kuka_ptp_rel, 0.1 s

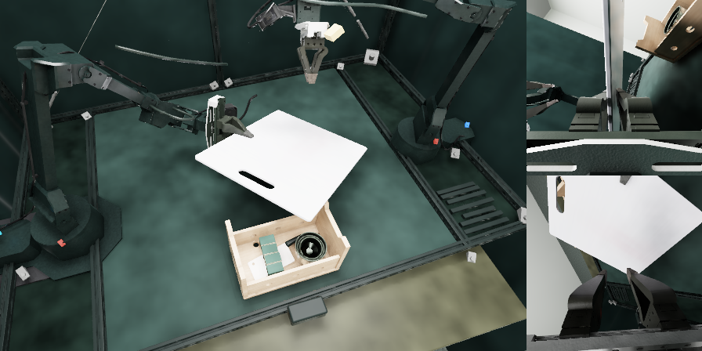R joints -30 0 -7 34 103 -2, 55 -124 278, -52 19 -83, 79 -27 -55, 32. L joints 35 25 31 -104 87 36, 49 20 142, -68 -73 9, -31 18 -94, 6. Camera -461 150 705, 56 -19 -81, -31 -95 1

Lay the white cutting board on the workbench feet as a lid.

R: GRIP(32.9)
L: PTP_REL {A1 -1.66, A2 0.58, A3 -0.88, A4 1.17, A5 1.37, A6 1.66}
L: GRIP(0.0)
